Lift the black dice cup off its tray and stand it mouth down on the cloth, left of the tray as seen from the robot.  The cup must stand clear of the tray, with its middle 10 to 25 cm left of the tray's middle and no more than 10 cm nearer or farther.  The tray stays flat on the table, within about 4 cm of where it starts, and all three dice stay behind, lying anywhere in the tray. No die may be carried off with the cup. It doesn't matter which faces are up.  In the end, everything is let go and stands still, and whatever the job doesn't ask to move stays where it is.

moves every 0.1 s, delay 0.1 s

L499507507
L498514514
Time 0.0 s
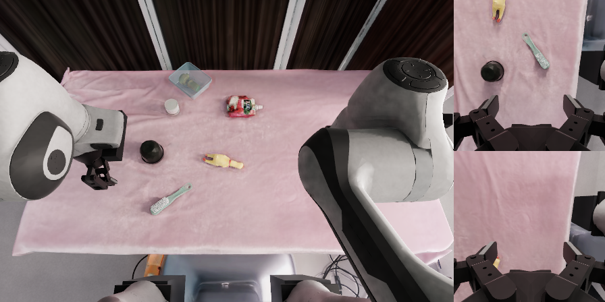C566 R552642299500600497502497400085e556555183 L430636302501600503504503400085e431555182

L496525524
L494536531
L494537529497500500500
L493540530496500500500
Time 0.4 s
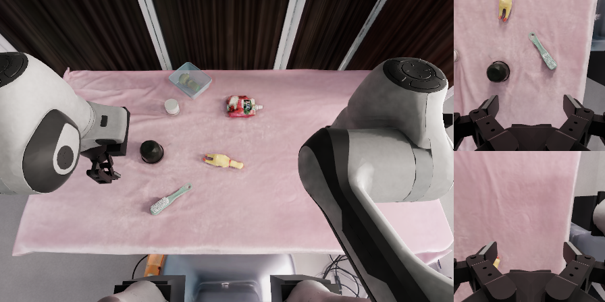C566 R552642299500600497502497400085e556555183 L430642309501600505505505400085e431552189

L492540532496500501500
L491537534497501501500
L490538536
L489540536
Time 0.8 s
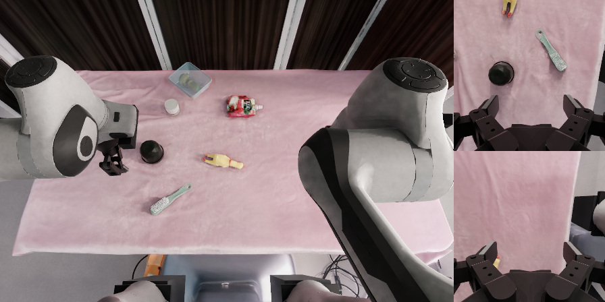C566 R552642299500600497502497400085e556555183 L429651316501600503505503400085e431548201

L489540535
L489542534497501501500
L489543534497501501500
L489542532497501501500
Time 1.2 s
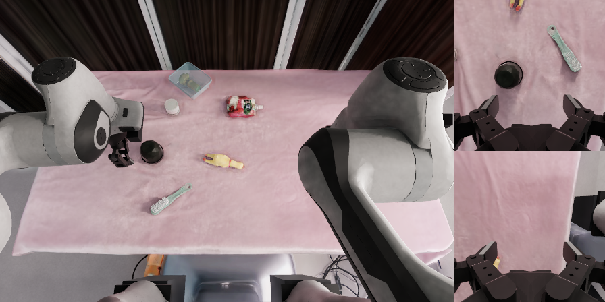C566 R552642299500600497502497400085e556555183 L428663325501600502505502400085e430546218

L489544532
L490546531
L490545529
L491543525
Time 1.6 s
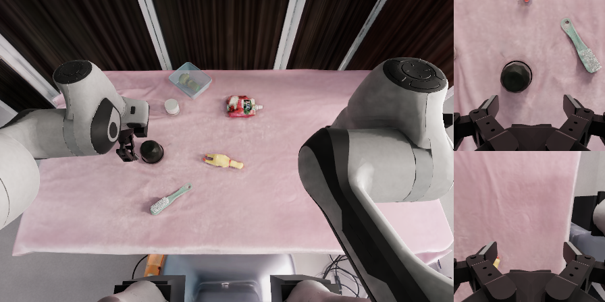C566 R552642299500600497502497400085e556555183 L426673332500600501505501400085e430547231

L492538521
L493532518
L494526515499500501500
L495521513
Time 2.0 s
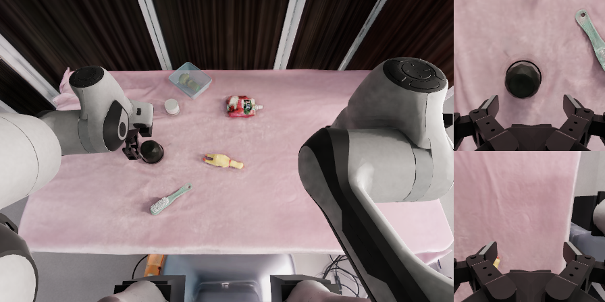C566 R552642299500600497502497400085e556555183 L425683337500600501505501400085e430550242

L495518510
L495516508
L495516507
L495516507
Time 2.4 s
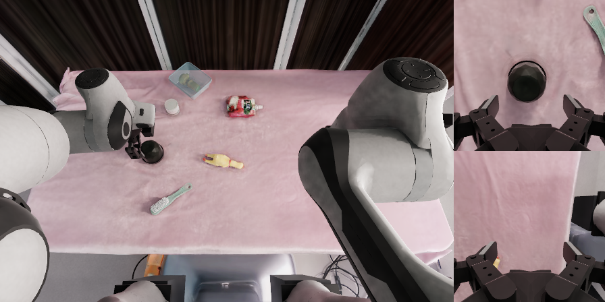C566 R552642299500600497502497400085e556555183 L425687339500600500505500400085e430551247

L495516507
L495515507
L495512506
L496509505
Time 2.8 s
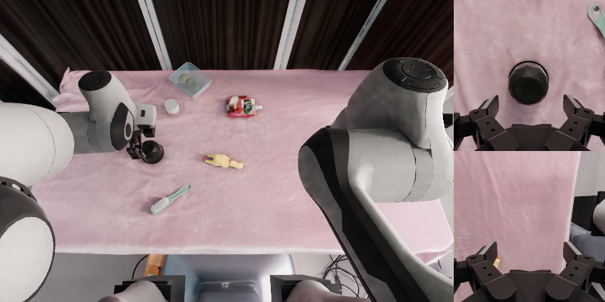C566 R552642299500600497502497400085e556555183 L425689340499600500505500400085e430552250

L496507504
L496506504
L496505503
L497504502
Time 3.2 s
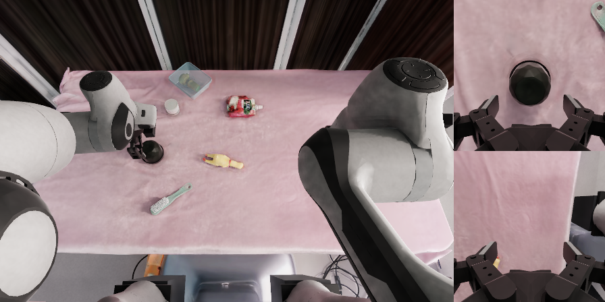C566 R552642299500600497502497400085e556555183 L424691341499600500505500400085e430553251

L498503501
hold
hold
hold
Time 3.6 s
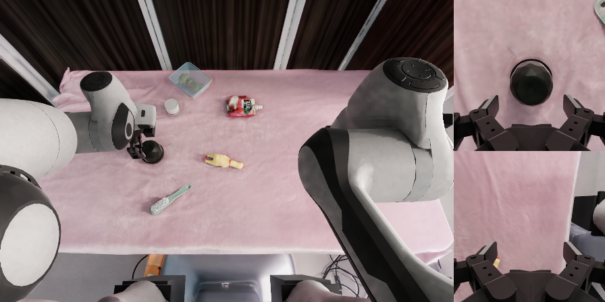C566 R552642299500600497502497400085e556555183 L424692341499600500505500400085e430554252

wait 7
L501506500
L502513500
L502523501
L503530500
L504533499
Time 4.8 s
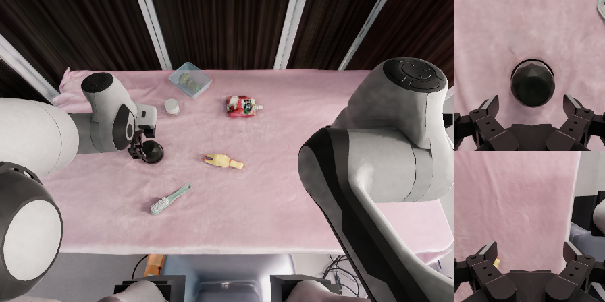C566 R552642299500600497502497400085e556555183 L424695342499600501505501400085e429555255

L504526499
L504522499
L504517500
L504515501
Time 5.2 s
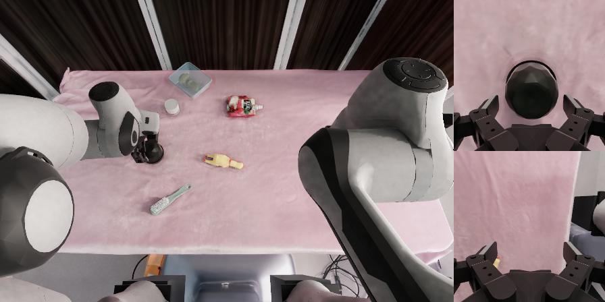C566 R552642299500600497502497400085e556555183 L423702341499600500505500400085e429557259

L504514501
L504512501
L505513501
L505513501
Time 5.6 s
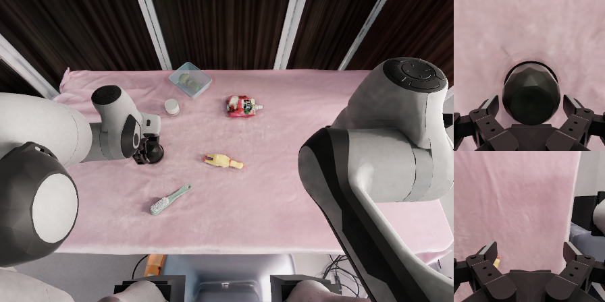C566 R552642299500600497502497400085e556555183 L423704341499600500505500400085e429558261

L505513501
L504511501
L504508501
L504506502
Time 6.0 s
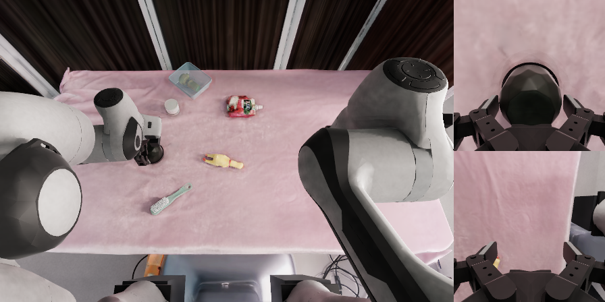C566 R552642299500600497502497400085e556555183 L424707341499600500504500400085e429559263

L504504502
L504504502
L504504502
L504503502
L503503502
